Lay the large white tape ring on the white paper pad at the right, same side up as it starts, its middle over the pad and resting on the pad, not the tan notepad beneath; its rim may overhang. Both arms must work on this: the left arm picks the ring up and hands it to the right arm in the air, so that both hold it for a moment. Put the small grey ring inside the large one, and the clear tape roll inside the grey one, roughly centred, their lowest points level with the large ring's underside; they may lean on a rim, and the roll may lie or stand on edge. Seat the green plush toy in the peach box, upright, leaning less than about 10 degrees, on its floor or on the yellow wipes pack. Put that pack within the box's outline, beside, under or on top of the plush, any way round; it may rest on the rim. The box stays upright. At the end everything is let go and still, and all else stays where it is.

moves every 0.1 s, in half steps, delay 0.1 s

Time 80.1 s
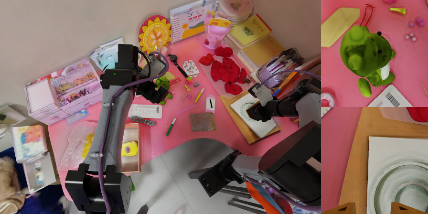C566 R590656316475590537582500557022 L494636334543579543572499431092

L502506501
L503506499
L500506500
L500506500
L500506500
L502506501
L500506500
L500506500
L500506500
L509522510
L514540522498496499500
L522558534
L528566541500492500500
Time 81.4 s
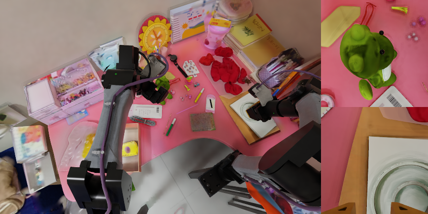C566 R590656316475590537582500557022 L494641337543580543572498431092

L526548531502494501500
L531538529
L527532527
L522528525
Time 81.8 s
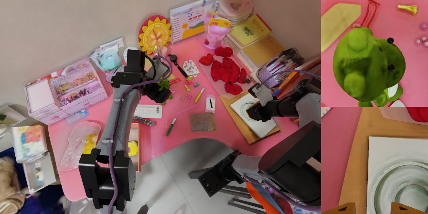C566 R590656316475590537582500557022 L497648340542580543573498432092

L520528524
L520520524
L522510525504496500500
L522504525506498501500
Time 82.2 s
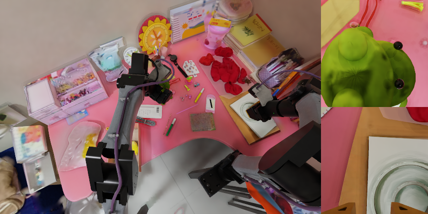C566 R590656316475590537582500557022 L499655342542581542574497432092

L519496522507498499500
L517494521507498499500
L515496520506498501500
L517502521506498501500
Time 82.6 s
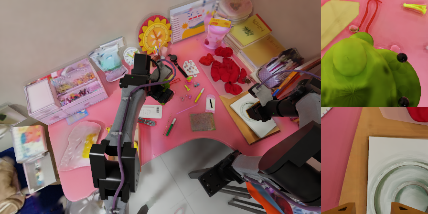C566 R590656316475590537582500557022 L500656344542580542574497433092

L519504522
L518500519
L515494515
L511490514
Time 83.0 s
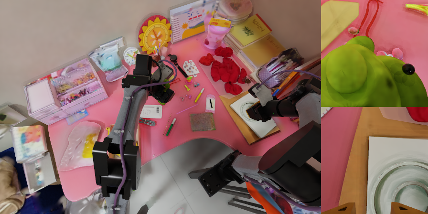C566 R590656316475590537582500557022 L501658344542581542574497432092

L511486514504498500500
L512486512
L510488511
L509496504
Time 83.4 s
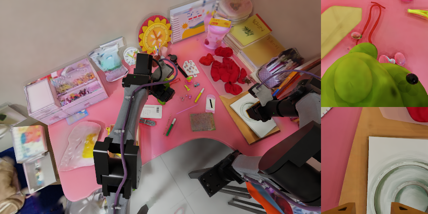C566 R590656316475590537582500557022 L502657346542580544574499433092

L505500502
hold
hold
hold
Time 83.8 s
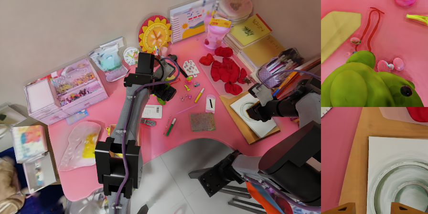C566 R590656316475590537582500557022 L502657346541579544574499433092

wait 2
L499502497500500500494
L499502497500500500494
L499502497500500500489
L499502497500500500489
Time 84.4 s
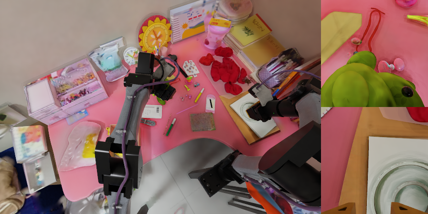C566 R590656316475590537582500557022 L502656347541579545574499433083

L499502497500500500489
L499502497500500500489
L499502497500500500489
L499502497500500500489
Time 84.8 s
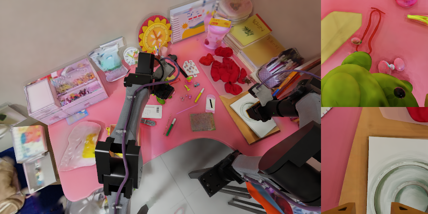C566 R590656316475590537582500557022 L502657347541579545574499433067

L500500496500500500489
L500498496500500500489
L500496496500500500489
L500494496498500499494
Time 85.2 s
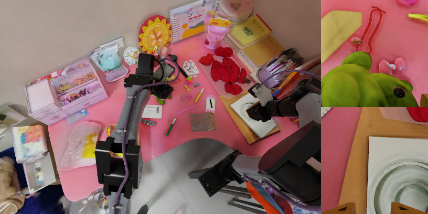C566 R590656316475590537582500557022 L502658347541579545574499433064

L499494497498500499494
L500480496498500499494
L500464496498500499504
L500436496
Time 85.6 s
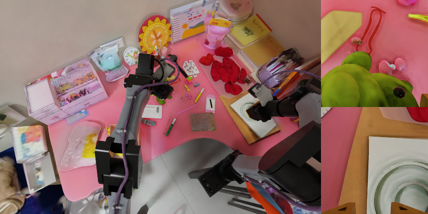C566 R590656316475590537582500557022 L502657346541579545574499433064

L499408497
L499412502
R473488507500496500500 L494426493
R445476515498490499500 L488454477493498501500
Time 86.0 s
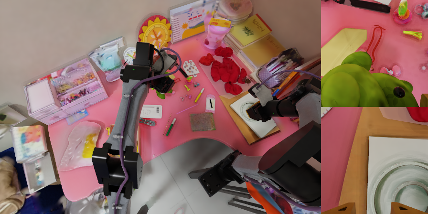C566 R589655316475590537582500557022 L502643347541578547574501433064

R426466519498488499508 L482468468491496500500
R421464520496492498508 L476464470
R428466518494496499500 L473458468503494499500
R454478510492502499500 L479448478507494499500
